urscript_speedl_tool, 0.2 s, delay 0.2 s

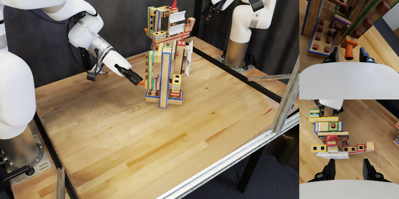R 209 343 891, -50 86 8, 16 1 99, 48. L -46 583 820, 76 50 -41, -13 -50 -86, 44. Camera 700, 0 64 77, 100 0 0

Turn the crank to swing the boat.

speedl(in_tool([0.000, 0.000, 0.000, 0.00, 0.00, 0.00]), a=5) # right
rq_move(114) # right
speedl(in_tool([0.000, 0.000, 0.000, 0.00, 0.00, -0.01]), a=5) # left
rq_move(160) # left
